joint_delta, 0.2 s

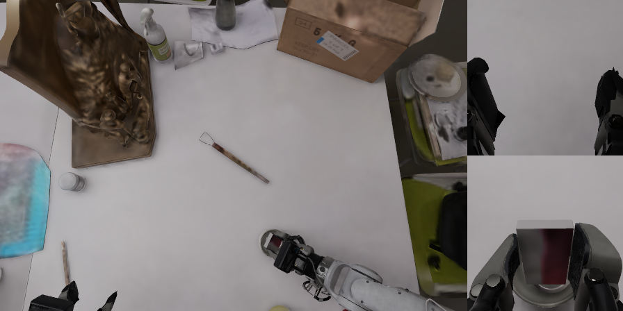R joints -23 -43 -10 -102 -29 5 8, 413 -14 96, 43 73 -53, 86 -50 1, 41. L joints -37 46 39 -131 26 -10 -39, 329 418 242, 75 -16 -64, -22 -98 0, 80. Camera 461 99 940, 25 -1 -97, -3 -100 0

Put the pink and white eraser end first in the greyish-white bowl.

R494498496510496495491459 L500500500500500500500501
